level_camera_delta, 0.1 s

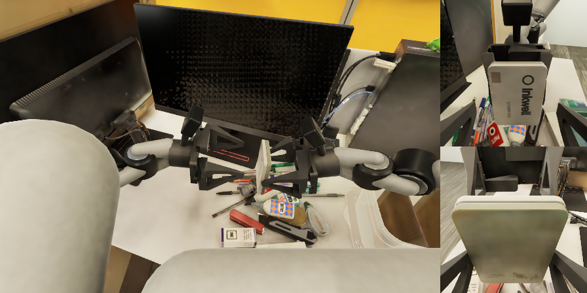R 97 363 284, -96 26 6, 7 2 100, 69. L 37 334 289, 100 5 -6, -6 0 -100, 80. Base. Camera 538, 0 72 69, 100 0 0

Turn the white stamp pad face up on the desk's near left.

R500499501500500500494 L500500500500500500499 B500500500
